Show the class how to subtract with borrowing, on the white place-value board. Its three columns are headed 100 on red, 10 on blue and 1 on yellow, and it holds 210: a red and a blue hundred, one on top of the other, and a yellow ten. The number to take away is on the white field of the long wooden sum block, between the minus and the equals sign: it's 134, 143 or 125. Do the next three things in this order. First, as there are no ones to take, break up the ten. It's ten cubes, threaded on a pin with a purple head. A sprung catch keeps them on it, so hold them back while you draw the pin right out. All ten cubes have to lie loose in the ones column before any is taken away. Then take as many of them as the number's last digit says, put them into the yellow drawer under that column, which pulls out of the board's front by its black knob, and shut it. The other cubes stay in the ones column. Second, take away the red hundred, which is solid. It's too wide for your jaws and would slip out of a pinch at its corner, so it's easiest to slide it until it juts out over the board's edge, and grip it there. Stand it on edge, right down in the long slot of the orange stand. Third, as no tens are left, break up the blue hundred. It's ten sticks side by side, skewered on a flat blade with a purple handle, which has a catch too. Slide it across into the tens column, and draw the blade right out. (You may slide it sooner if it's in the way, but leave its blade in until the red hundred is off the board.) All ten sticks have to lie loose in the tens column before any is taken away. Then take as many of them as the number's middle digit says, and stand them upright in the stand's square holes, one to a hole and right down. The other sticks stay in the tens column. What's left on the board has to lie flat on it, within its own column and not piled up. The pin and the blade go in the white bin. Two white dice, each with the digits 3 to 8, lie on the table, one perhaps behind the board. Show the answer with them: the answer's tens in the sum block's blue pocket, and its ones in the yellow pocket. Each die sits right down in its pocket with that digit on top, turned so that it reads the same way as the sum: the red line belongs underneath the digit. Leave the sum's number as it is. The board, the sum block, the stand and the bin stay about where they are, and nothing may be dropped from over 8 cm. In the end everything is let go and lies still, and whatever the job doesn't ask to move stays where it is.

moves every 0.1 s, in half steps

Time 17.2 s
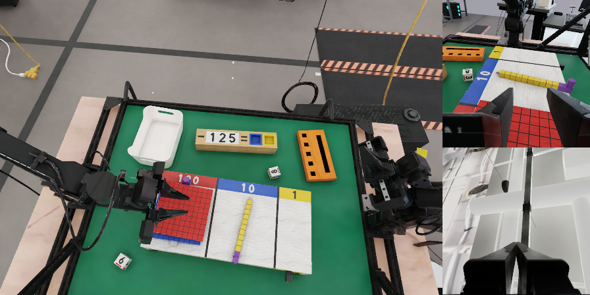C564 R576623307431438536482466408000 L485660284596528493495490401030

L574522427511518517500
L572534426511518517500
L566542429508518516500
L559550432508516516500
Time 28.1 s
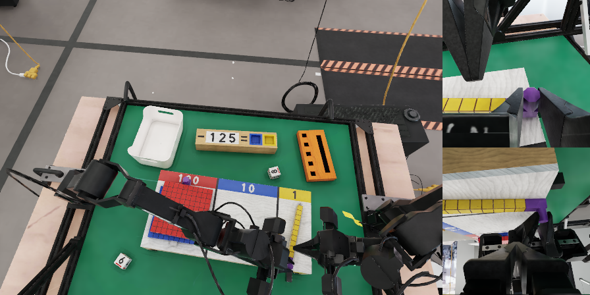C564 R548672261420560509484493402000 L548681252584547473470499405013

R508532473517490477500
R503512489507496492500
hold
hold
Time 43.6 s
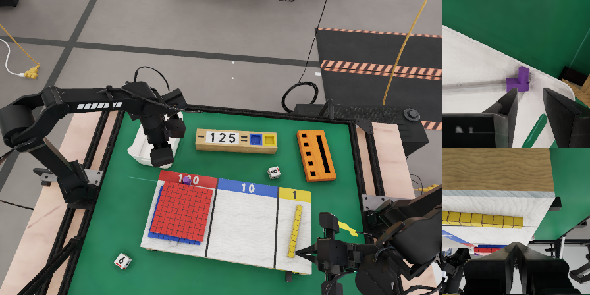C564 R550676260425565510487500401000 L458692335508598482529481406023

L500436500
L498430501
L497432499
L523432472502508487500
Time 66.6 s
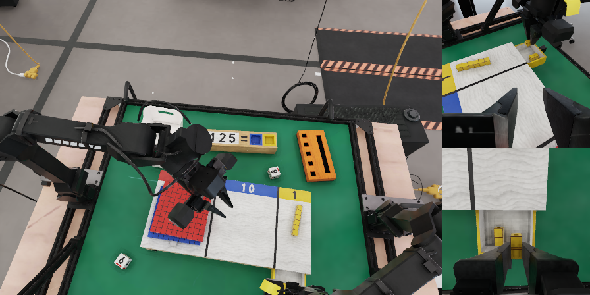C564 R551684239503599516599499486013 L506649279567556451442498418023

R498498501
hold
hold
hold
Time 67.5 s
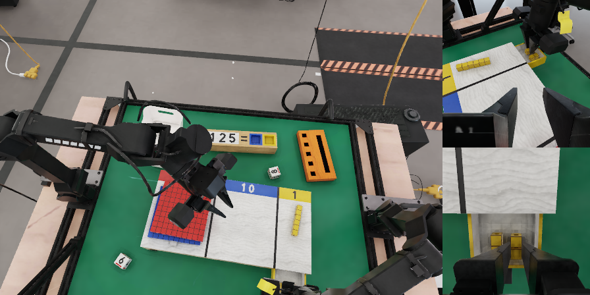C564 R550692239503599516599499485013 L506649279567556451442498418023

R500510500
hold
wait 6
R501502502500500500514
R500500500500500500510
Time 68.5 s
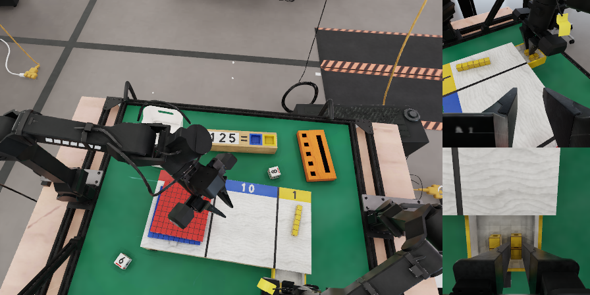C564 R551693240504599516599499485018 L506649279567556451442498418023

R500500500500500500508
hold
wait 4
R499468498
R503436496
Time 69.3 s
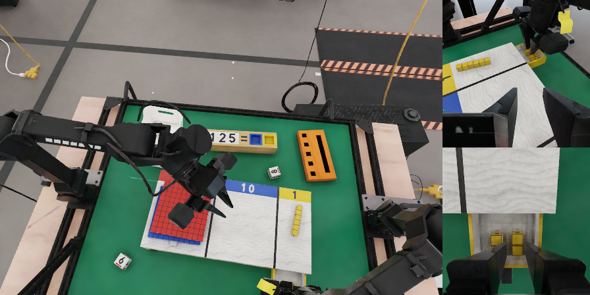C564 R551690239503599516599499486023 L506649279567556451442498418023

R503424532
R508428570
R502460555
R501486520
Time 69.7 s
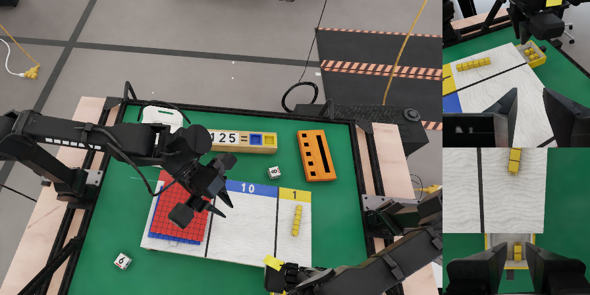C564 R551678249504599516599499486023 L506649279567556451442498418023

hold
hold
hold
R499502532500506500500
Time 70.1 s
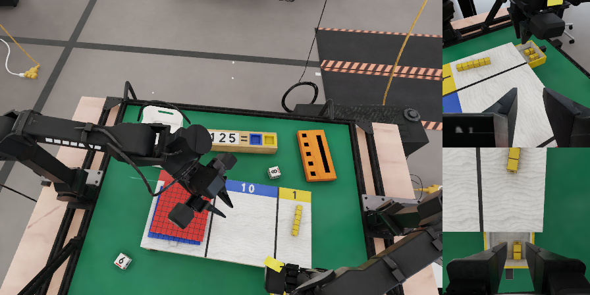C564 R552678249504599516599499485023 L506650279567556451442498418023

R502504601500518500500
R512508654500528500500
R517510631500524500500
R512506561502512499500
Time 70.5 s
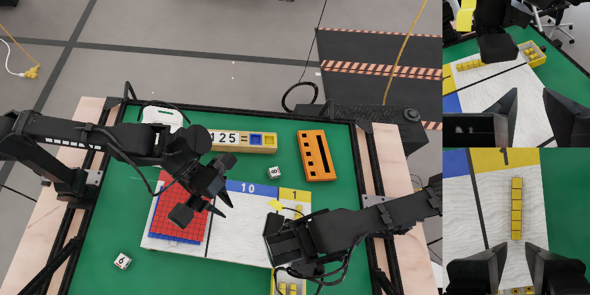C564 R553680272506599515596499471023 L506650279567556451442498418023

R504500512
R501498497
hold
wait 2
R497510499
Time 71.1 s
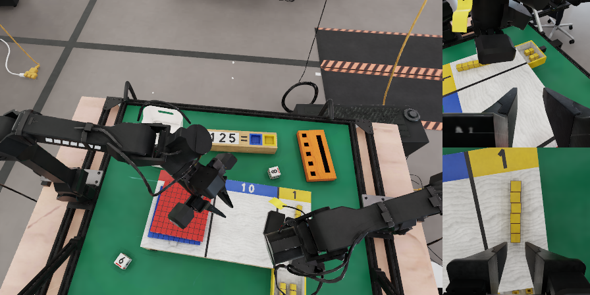C564 R554680273506599516595499470023 L506649279567556451442498418023

R498532501
R500540500
R501526502
R503508501
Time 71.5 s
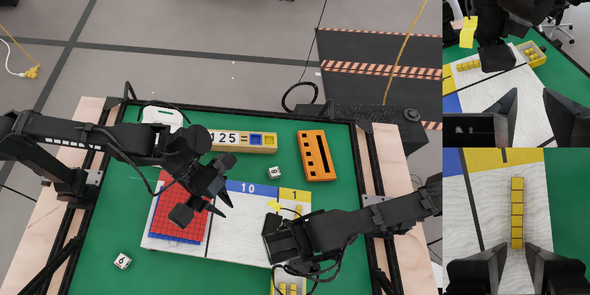C564 R553685273506599515595499470023 L506649279567556451442498418023

hold
hold
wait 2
R500500500500500500477
R500500500500500500477
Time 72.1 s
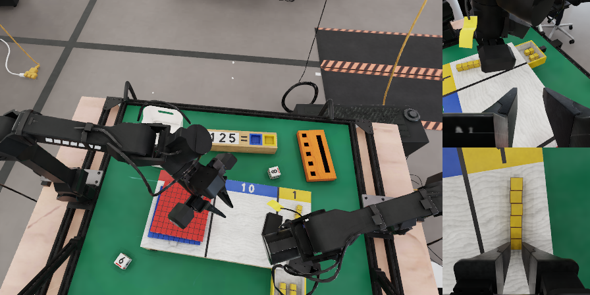C564 R553685273506599515595499470013 L506649279567556451442498418023

R500500500500500500487
R500500500500500500487
R500500500500500500487
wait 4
R500484500
R500468500
R493448465
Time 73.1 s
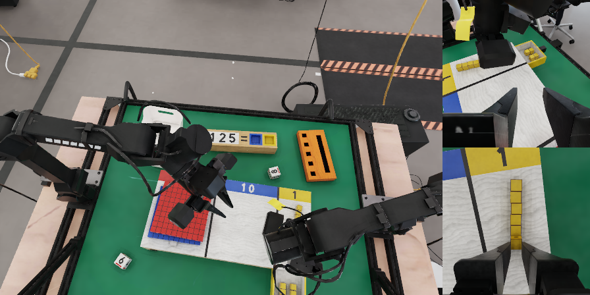C564 R553681272506599516595499470013 L506649279567556451442498418023

R488436430
R489456445
R498486483
hold
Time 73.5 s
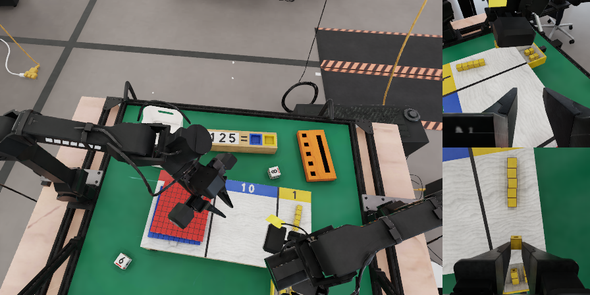C564 R552674264506599516595499470013 L506649279567556451442498418023

hold
hold
hold
R489518463500490500490
R474554391500472500490
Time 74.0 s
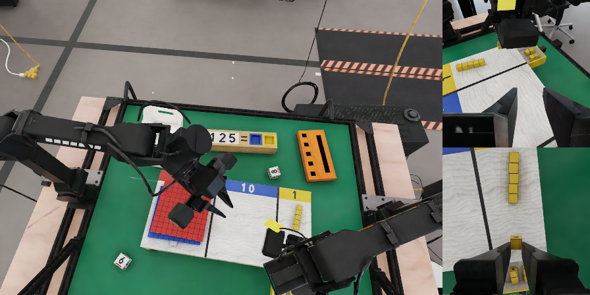C564 R551677259506598516597499475013 L506649279567556451442498418023

R476566365500466500490
R489538420498482501490
R497508481
R499498503
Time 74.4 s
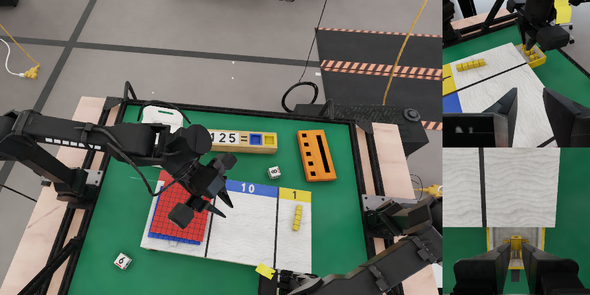C564 R548684245503599516599499486013 L506649279567556451442498418023

hold
hold
hold
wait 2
R497520499
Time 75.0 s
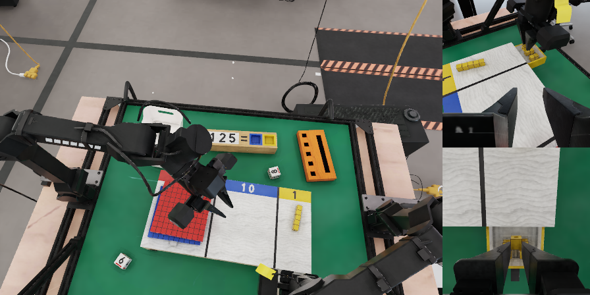C564 R549684245504599516599499486013 L506649279567556451442498418023

R497556499
R501570502
R500540500
R500508500
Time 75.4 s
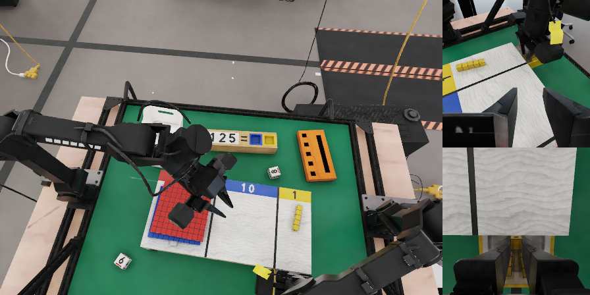C564 R548694245503599516599499486013 L506649279567556451442498418023

hold
hold
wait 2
R502500499500500500514
R500502500500500500510
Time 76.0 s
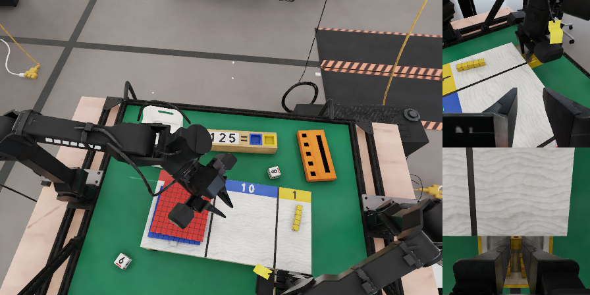C564 R549694245504599516599499486018 L506649279567556451442498418023

R500500500500500500508
hold
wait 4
R499468498
R500436496
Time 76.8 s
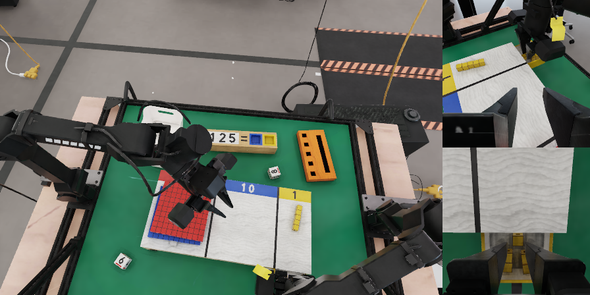C564 R548690245503599516599499486023 L506649279567556451442498418023

R501452497
R503484501
hold
hold
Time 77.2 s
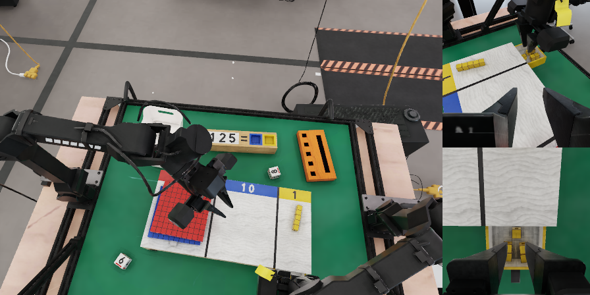C564 R548685245503599516599499486023 L506649279567556451442498418023

R500500487497502499500
R498492454492510498500
R502488418485518492500
R506484397479524491500
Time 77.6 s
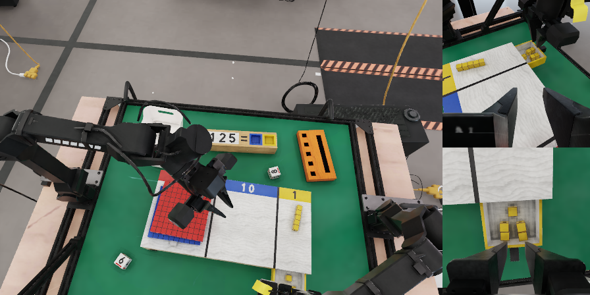C564 R548684234507599509597495478023 L506649279567556451442498418023

R510488404481524490500
R510492434489516492500
R505496470495506496500
R502500495
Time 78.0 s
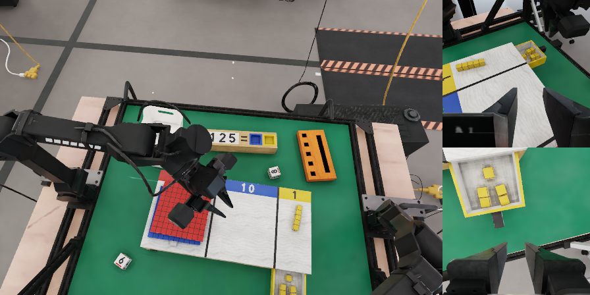C564 R550682222512599501594489469023 L506649279567556451442498418023

hold
hold
hold
hold
R482520500511490503500
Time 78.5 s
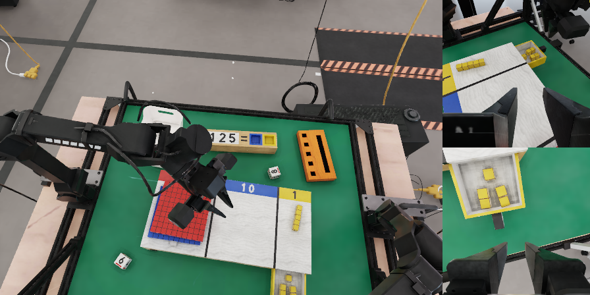C564 R549683223512599502595489470023 L506649279567556451442498418023

R447556499529470512500
R440566498534464513500
R466538500520478508500
R490508498504494503500
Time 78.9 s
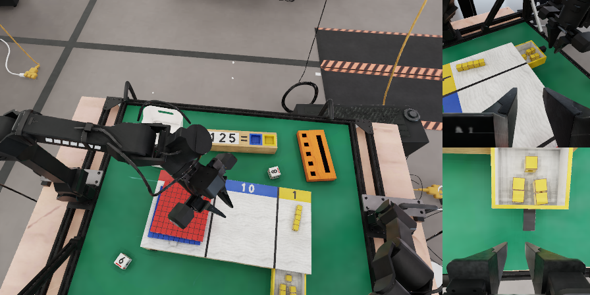C564 R541693223504598520599499487023 L506649279567556451442498418023

hold
hold
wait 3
R500500509
R500500534
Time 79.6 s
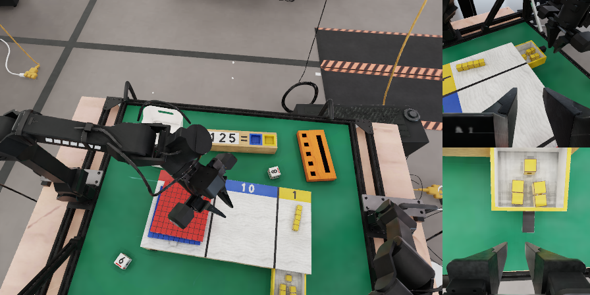C564 R542693224504598520599498486023 L506649279567556451442498418023

R502502564
R507504582
R515508587
R516508577
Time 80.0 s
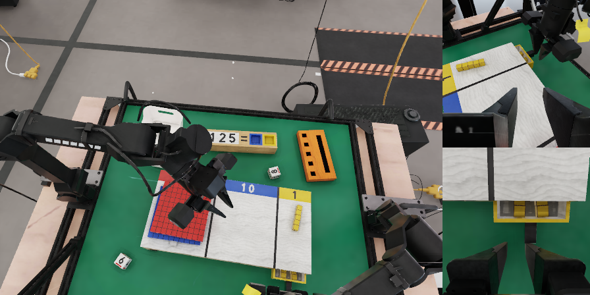C564 R543693239504598519599499486023 L506649279567556451442498418023

R515508553
R505502522
R502500504
hold
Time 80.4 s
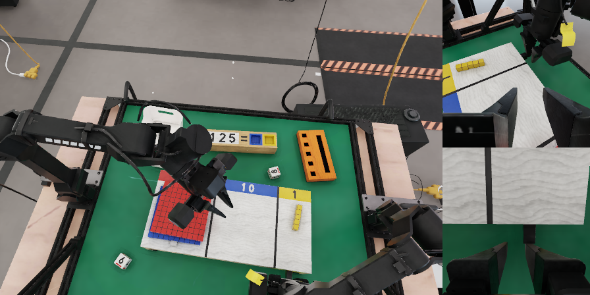C564 R544694243503598518599499486023 L506649279567556451442498418023

hold
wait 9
L498482526515506503516
L495462555528512506516
L494450569535516506511
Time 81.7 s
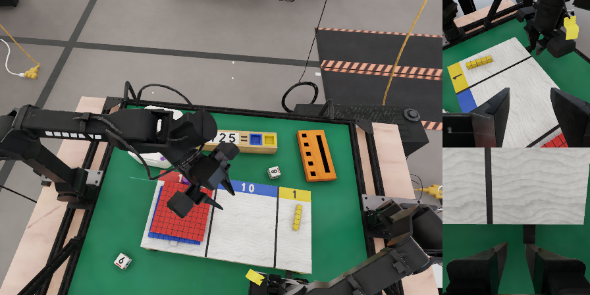C564 R544694243504598518599499486023 L506644286563563454437506422037

L496450570532516505500
L496472540520510503500
L498488513507504501500
hold
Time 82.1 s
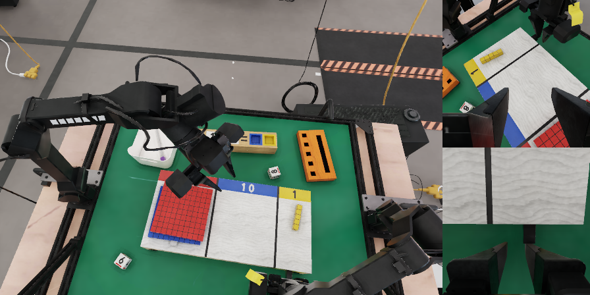C564 R544694243504598518599499486023 L505639293558569457432513428039

hold
L499502503
L498514505505502502500
L493528508514508504500
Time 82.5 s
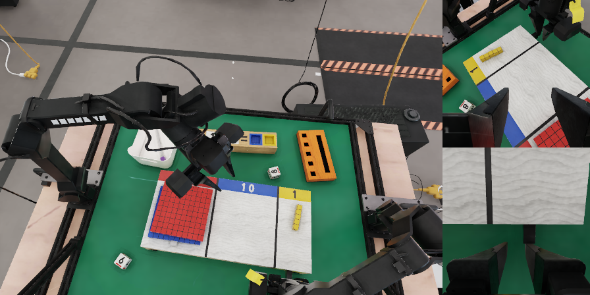C564 R544694243504598518599499486023 L505641294557570458432513428039

L488538516519514506500
L483550520523520508500
L478558523526522511500
L473562526527526513500
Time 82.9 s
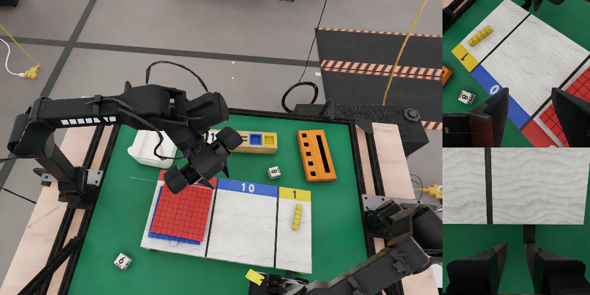C564 R544694243504598518599499486023 L501651298547580462421519442039

L468564526528532515500
L463566524527536517500
L458564527527540517500
L455560526523542517500
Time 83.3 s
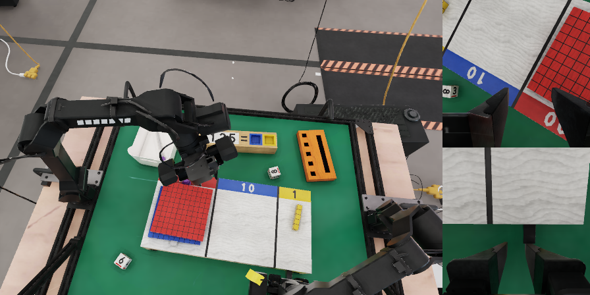C564 R544694243504598518599499486023 L493663303528590467407518468039

L454556524520542517500
L452552521517542518500
L452544521514540518500
L455536517509538518500
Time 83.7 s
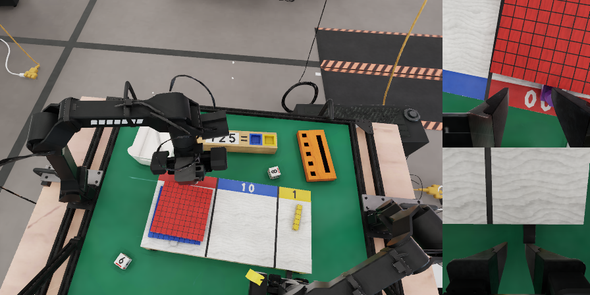C564 R544694243504598518599499486023 L484672307508595470400508497039

L461530516506534515500
L467524511504528512500
L475518509502520508500
L485508506501512506500
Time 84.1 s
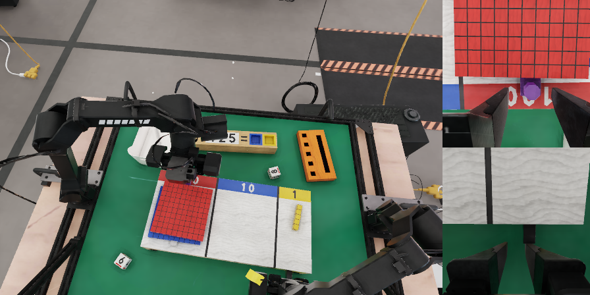C564 R544694243504598518599499486023 L478676309497596472401501515039

L495504503
hold
hold
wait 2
R500474496502500499509
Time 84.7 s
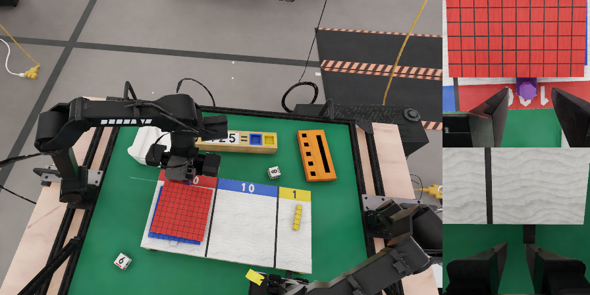C564 R544693243504598518599499486024 L478676309495596471401500516039

R501444493502500499509
R499456494500500500506
R500484496
R500500496
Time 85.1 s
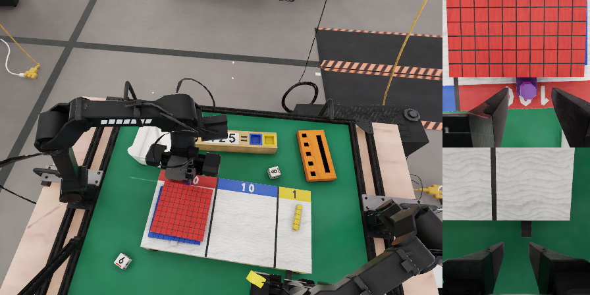C564 R544687243504598520599498486031 L478676309495596472401500516039

R500500496
R500500496
hold
hold
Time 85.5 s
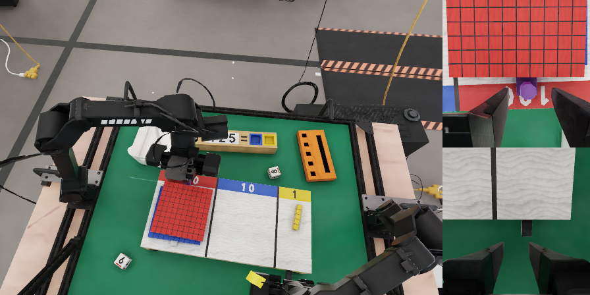C564 R544687243504598520599498486031 L478676309495596472401500516039

R495500498499500503500
R478506498500498509500
R458512497504498516500
R435516496506496524500
R415516498507496530500
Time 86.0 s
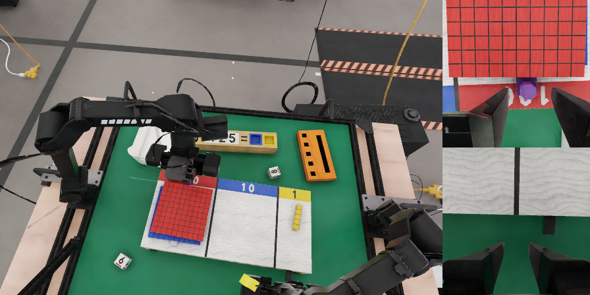C564 R535689243492597522599511488031 L478676309495596472401500516039

R399514497509494538500
R388512498510496544500
R378508501512498548500
R373502504516502551500
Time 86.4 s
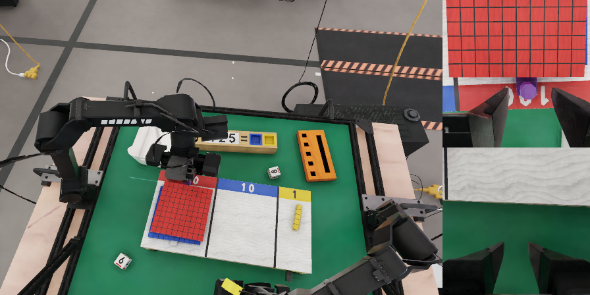C564 R512693242463589528591540492031 L478676309495596472401500516039

R373494508516506552500
R379486510517508554500
R387478517517512554500
R399474519517516554500
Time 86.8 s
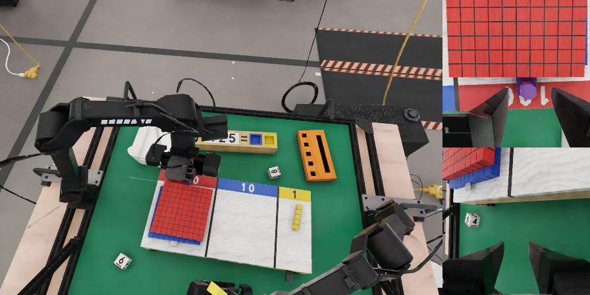C564 R491692244439569539573568495031 L478676309495596472401500516039

R412470526515520553500
R427470529514524552500
R444470532514526547500
R459472533512528544500
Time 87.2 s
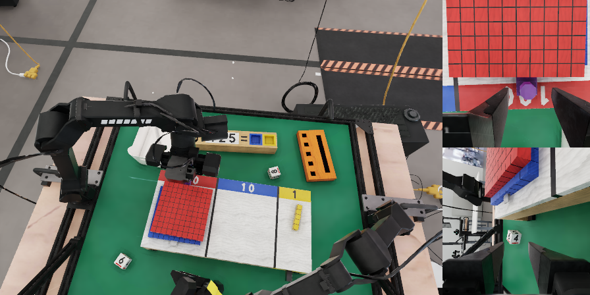C564 R474686251426536557541591494031 L478676309495596472401500516039

R473476535510528540500
R484482533507528535500
R492486532504526529500
R498490526502522526500
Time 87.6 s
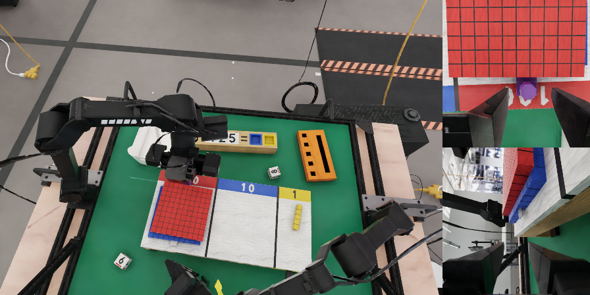C564 R471683257432516571517598494031 L478676309495596472401500516039

R502494521501518520500
R504498516500514513500
R503498510500508509500
R500500504
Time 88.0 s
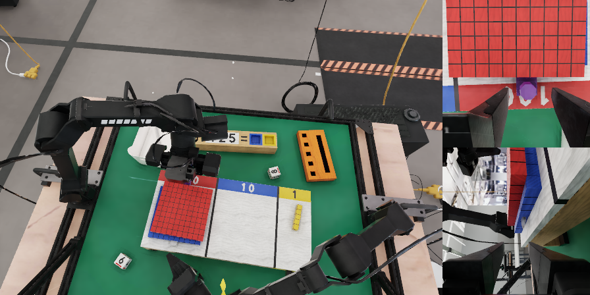C564 R471682260436510576507600494031 L478676309495596472401500516039

hold
hold
hold
hold
L500510500
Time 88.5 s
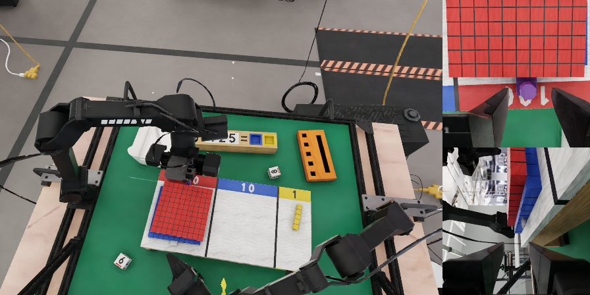C564 R471682260436509576508600494031 L478676309495596472401500516039

L502532499
L502540499502500499500
L500524500
L500506500
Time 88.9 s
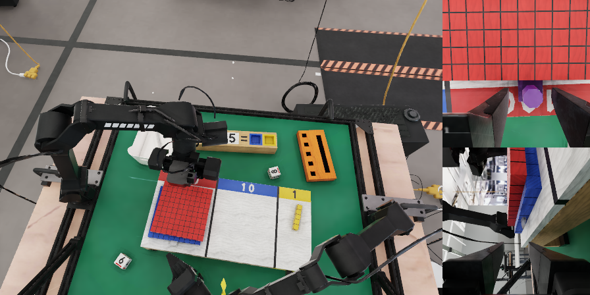C564 R471682260436509576508600494031 L478681309496596472401501517039

hold
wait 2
L498498474
L484500418
L467502375498500501500
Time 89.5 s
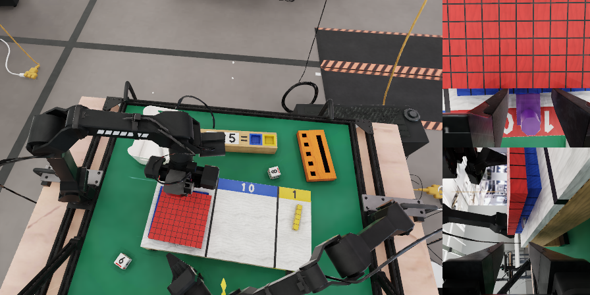C564 R471682260436509577508600494031 L476681299496596473401500517039

L465504392
L484502448
L497502490
hold
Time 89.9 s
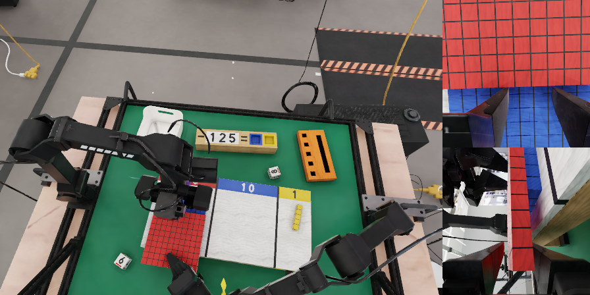C564 R471682260436509577508600494031 L473681289495596473401500516039

hold
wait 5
L500472509
L502442517
L502458512
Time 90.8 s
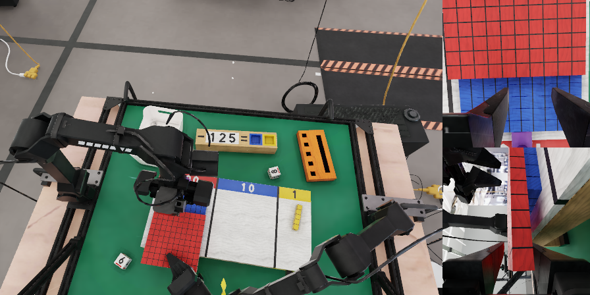C564 R471682260436509577508600494031 L473675291495596473401500516039

L499484503
L502502499
hold
hold
L502500504497496499500
